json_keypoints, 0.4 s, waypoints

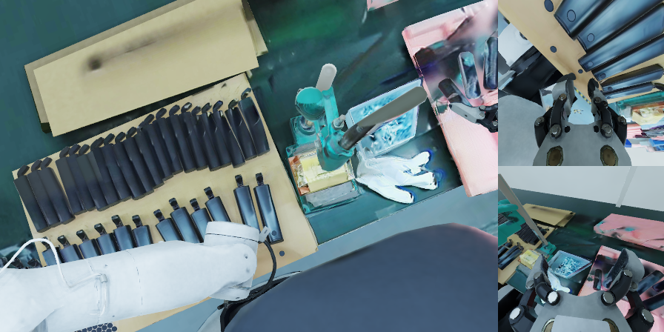R 361 -442 230, 89 37 -25, 38 -92 -1, 120. L 237 39 43, 1 0 -100, 87 -50 1, 22. Camera 191 29 1056, 20 -8 -98, -38 -92 0
{"right": {"points": [253.6, -486.8, 259.6, 333.9, -377.2, 230.5, 387.7, -506.7, 229.4]}, "left": {"points": [236.7, 38.9, 163.1, 255.5, 28.1, 43.3, 219.4, 49.0, 43.0]}}

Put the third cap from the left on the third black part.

{"left": {"points": [230.8, 40.5, 152.9, 248.5, 28.6, 32.9, 213.2, 51.8, 32.8]}}
